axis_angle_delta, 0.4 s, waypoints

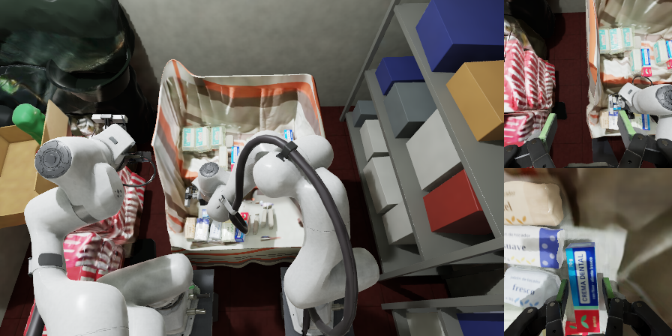R 341 127 -68, -10 8 -99, 99 5 -9, 50. L 348 315 407, 51 1 -86, 1 -100 -1, 83. Camera -82 -38 1125, 47 -1 -88, -3 -100 0

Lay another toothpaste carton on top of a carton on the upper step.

right position: 0.3 0.1 0.7; rotation: 0.28 -0.56 0.78 2.2; gripper: 5.0
left position: 0.0 0.0 0.0; gripper: 8.3
